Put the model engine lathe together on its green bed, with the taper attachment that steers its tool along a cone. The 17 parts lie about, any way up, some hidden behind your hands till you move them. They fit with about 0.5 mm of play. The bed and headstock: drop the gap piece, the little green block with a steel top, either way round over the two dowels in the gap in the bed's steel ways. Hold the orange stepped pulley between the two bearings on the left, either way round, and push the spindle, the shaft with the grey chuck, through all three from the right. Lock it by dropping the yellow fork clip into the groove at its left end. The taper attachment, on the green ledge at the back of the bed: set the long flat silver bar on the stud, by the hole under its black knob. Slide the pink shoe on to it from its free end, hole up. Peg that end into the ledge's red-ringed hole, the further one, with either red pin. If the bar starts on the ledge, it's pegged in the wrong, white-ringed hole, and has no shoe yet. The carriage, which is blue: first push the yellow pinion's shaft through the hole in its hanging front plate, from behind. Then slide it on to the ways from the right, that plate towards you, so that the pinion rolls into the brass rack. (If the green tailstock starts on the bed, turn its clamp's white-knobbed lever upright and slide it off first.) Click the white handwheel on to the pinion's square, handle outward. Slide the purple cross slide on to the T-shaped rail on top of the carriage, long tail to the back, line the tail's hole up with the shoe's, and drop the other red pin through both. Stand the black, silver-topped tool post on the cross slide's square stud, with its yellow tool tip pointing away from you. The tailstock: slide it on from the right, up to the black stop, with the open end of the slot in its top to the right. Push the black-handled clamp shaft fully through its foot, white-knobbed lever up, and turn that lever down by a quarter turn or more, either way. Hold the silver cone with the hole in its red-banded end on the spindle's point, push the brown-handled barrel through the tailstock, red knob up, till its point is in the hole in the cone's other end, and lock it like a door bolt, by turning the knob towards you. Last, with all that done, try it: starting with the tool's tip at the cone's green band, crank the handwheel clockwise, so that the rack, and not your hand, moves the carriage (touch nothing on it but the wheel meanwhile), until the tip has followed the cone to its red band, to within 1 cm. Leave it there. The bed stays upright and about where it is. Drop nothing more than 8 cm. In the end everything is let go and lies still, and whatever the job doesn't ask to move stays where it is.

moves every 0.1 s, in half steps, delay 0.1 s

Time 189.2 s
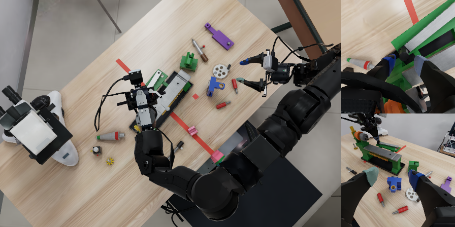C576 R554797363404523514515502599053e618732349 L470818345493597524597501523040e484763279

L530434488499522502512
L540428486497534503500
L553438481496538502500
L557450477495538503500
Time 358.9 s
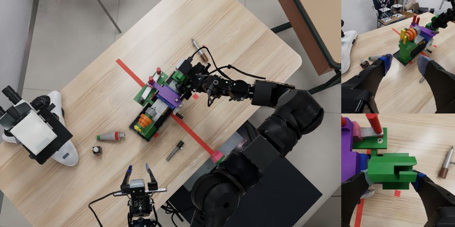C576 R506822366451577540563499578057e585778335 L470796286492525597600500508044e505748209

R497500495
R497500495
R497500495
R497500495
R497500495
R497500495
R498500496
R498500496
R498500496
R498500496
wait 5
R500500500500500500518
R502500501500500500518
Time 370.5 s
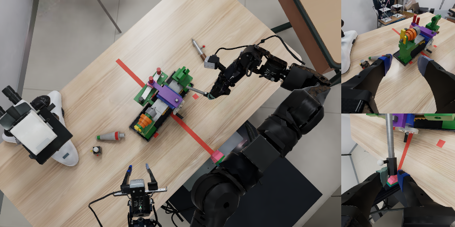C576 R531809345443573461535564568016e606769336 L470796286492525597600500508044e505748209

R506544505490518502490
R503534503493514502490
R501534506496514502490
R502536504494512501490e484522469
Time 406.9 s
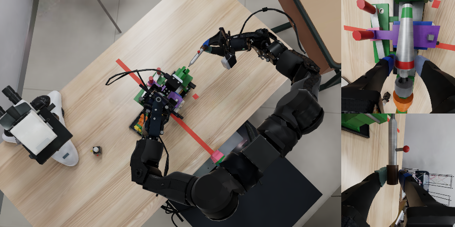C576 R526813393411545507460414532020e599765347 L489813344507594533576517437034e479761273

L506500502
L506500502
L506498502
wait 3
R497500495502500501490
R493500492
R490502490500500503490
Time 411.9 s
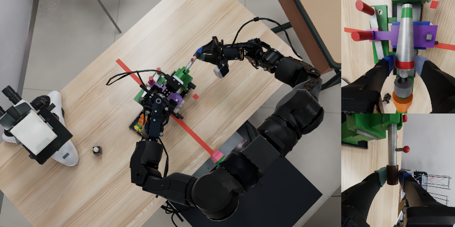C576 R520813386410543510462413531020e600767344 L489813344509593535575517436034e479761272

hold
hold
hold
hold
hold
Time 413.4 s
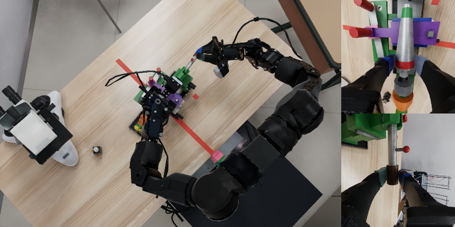C576 R520813386410543510462413531020e600767344 L488814343507594533575517436034e479761272

hold
hold
hold
L500498500501500498490
L500498497503500497490
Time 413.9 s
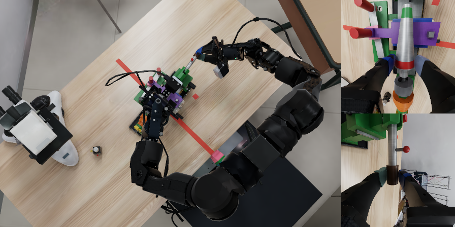C576 R520813386410543510462413531020e600767344 L488813343507594534575517436034e479761272

L496498492
L498498490503500497490
L498500493
hold
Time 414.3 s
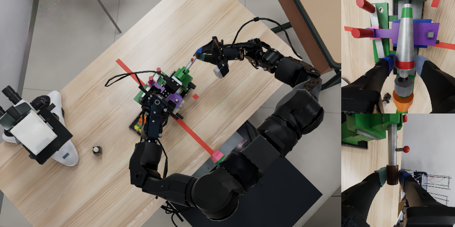C576 R520813386410543510462413531020e600767344 L488813343509593535575517436034e479761271

hold
hold
R503498500501502498508
R506496499504506495500
R503494497504506495500
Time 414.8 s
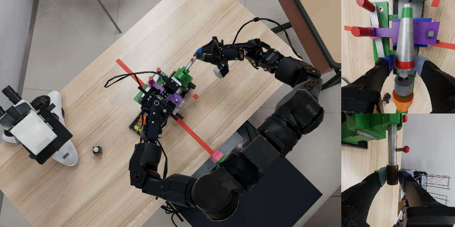C576 R520813385410543510462413531020e601767344 L488813343509593536575517436034e479761271

R504496498504506495500
R509502520508514493500
R506502515505512494500
R501502508504510495500
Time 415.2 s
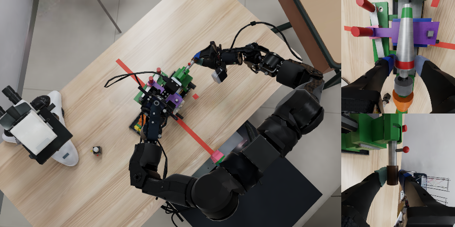C576 R518812380411544510461413530020e602768342 L488813343509593536575517436034e479761270

R497502503503508497500
R498504506505508497500
R496504505505508497500
R498502506504508495500
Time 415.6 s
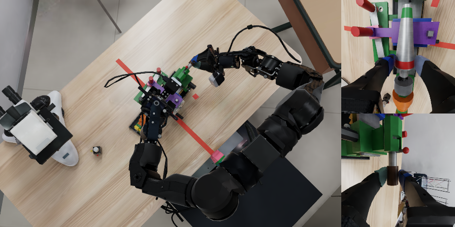C576 R515812377410543510461413531020e602768341 L488813343509593536575517436034e479761270

R499504507504508495500
R500504510505508497500
R501504508504508498500
R504504514504510495500
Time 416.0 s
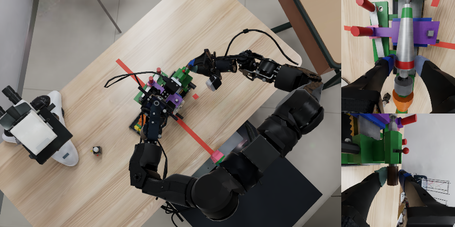C576 R513812374410543510461413531020e602769340 L488813343509593536575517436034e479761270

R501504511504508495500
R499504507504506495500
R497504503503506497500
R499504504
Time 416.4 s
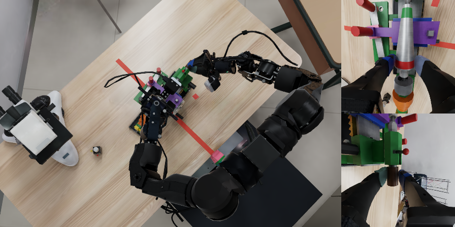C576 R512812373411544512461413530020e602769340 L488813343509593536575517436034e479761270

R501504506
R501504506
R501504506
R502504507
R502504507
R502504507
R502504507
R502504507
R502504507
R503504505
R502504507
R502504507
R502504507 L500500500500500500518
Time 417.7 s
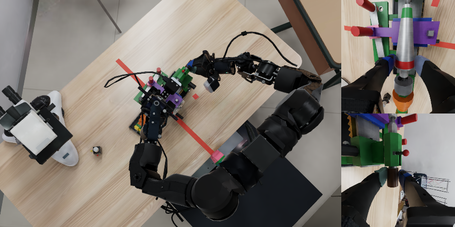C576 R512812373411544512461413530020e602770340 L488813343509593536575517436034e479761270

R502504507 L500500500500500500518
R502504507 L500500500500500500513
R502504507
R503504505 L498490493
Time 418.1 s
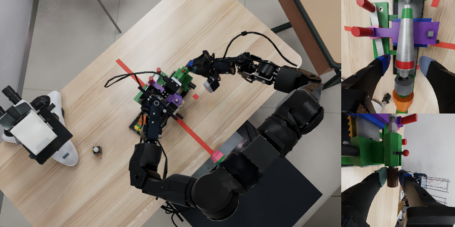C576 R512812373411544512461413530020e602770340 L488813343509593536575517436050e478760270

R502504507 L496476489
R502504507 L493460484
R502504507 L491446482
R502504507 L492462491
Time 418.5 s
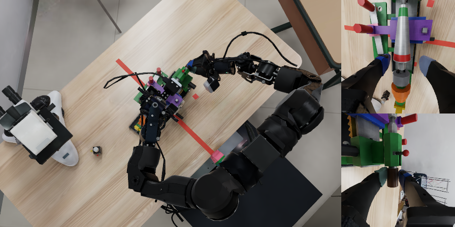C576 R512812373411544512461413530020e602770340 L488808340511593535575516436050e477759268

R502504507 L494484498
R503504505
R502504507
R502504507
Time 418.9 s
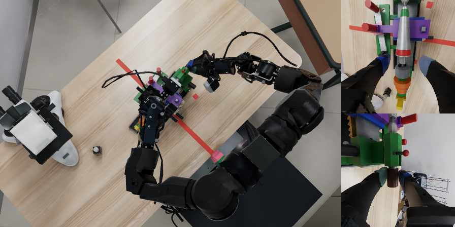C576 R512812373411544512461413530020e602770340 L488804339510593536575517436050e476758267

R502504507 L497502497
R502504507
R502504507
R502504507
R503504505
R502504507
R502504507
R502504507
R502502504501502498518 L493486479511492496500
R502500501500500500518 L487474459522484489500
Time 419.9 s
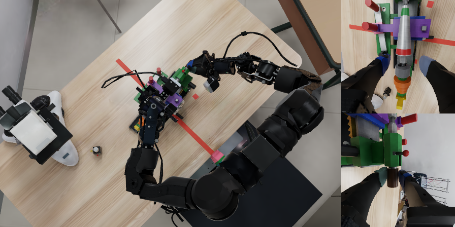C576 R512813372412545512460414530026e602770340 L487803338510592539576518438050e476757262

R501496506500502500511 L482474442527482486500
R498492509 L488476444528482484500
R516482505 L488480442527482486500
R536474503 L485484442527482486500
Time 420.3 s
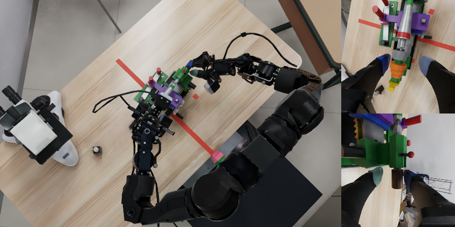C576 R512813371412546510459414531037e603769339 L483798329512582555585520452050e476755246

R548474510503506500500 L485488439527482486500
R561486539505518494500 L483490438527480486500
R540486540496528492500 L485494436527482486500
R523490539488538490500 L483496435524482486500
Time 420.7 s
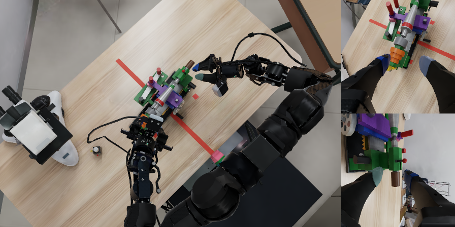C576 R518807367410544508462415537037e609766338 L479794316510565575594519471050e480743227

R512488536485540490500 L481500434524482486500
R511488534482540491500 L483502435524480486500
R509488533482540491500 L482512429521480483500
R509490533483542492500 L481512431523480485500
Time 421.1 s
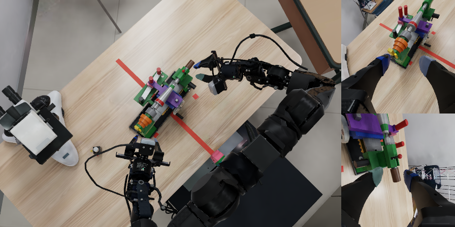C576 R517805367414548517468423556037e610767335 L476792306506550587598515485050e483733221

R511490532482540491500 L478514431523480485500
R512492530480540489500 L480516432523480485500
R510492529483540489500 L477520433523480485500
R510494526482538491500 L480524435523480485500
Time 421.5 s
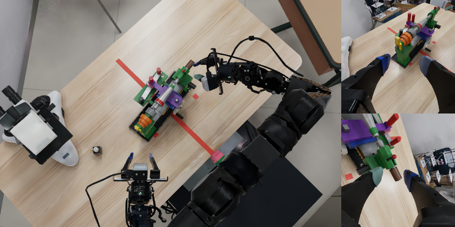C576 R516802367421556527481437576037e607772331 L471793291496530595600506502050e483730220

R512496527491526492500 L490520458513488490500
R512496530490528490500e487504510 L498514480
R515500530483536486500e480508509
R510494523482536488500
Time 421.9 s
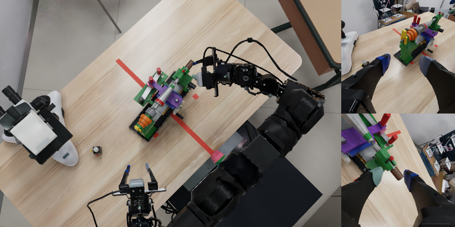C576 R515800367427561531493448585037e602775328 L469796286492525596600502508050e483732220

R508494522480536489500
R508496519479538491500
R508498519478538490500
R507500516476538488500
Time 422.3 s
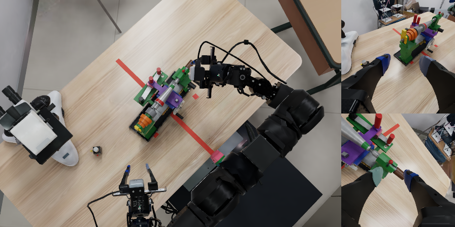C576 R513799366434567535508461592037e595779327 L470796286492525597600501508050e483733220

R506500518476538488500
R506504515476536488500
R507510511474536487500
R508516509473536486500
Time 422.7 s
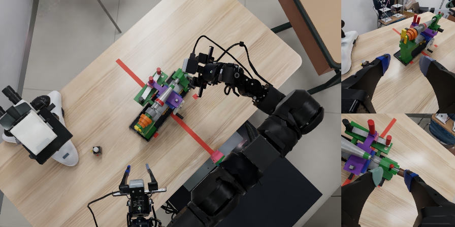C576 R510797366444575536530478593037e583782325 L470796286492525597600501508050e483733220

R509518508472536487500
R511520509472534487500
R512522507473534486500e471494517
R515524507473536486500e476490524
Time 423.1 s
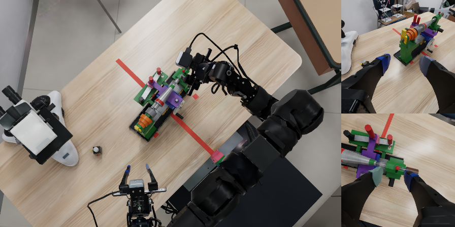C576 R508798365452582533549494587037e574782325 L470796286492525597600501508050e483733220

R516526505471534485500
R521522506480522487500
R521516506489510488500
R525516510494506488500
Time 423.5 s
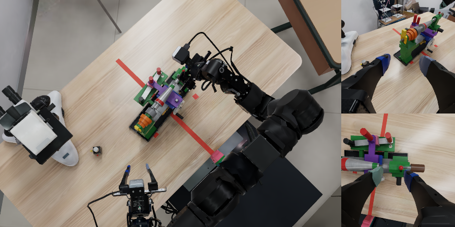C576 R506799364457585529559502581037e570781327 L470796286492525597600501508050e483733220

R525516510494506488500
R527516508494506488500
R525516507494506488500
R518510507496504492500
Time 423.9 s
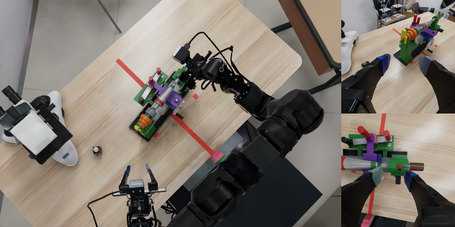C576 R508800364460587528560501580037e570781327 L470796286492525597600501508050e483733220

R512506504
R507504503
R503504500
hold
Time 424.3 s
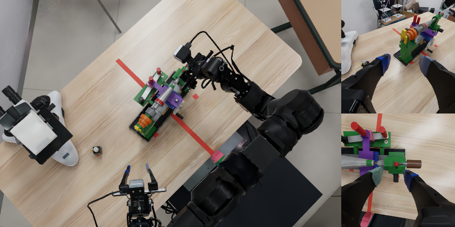C576 R509801365462588528561501580037e570781327 L470796286492525597600501508050e483733220

hold
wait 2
R497516507500502500494
R495530516500504500494
R497524510498502499488
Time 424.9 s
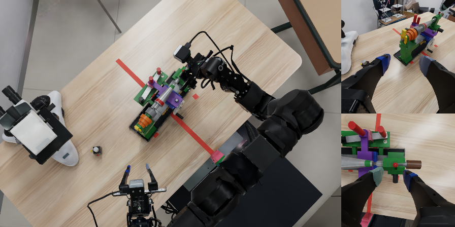C576 R509804367462588529562500579032e571781328 L470796286492525597600501508050e483733220

R495520506498500499490e512496517
R491520505500500500494e512494520
R495516506501500498488
R497504500502498501488
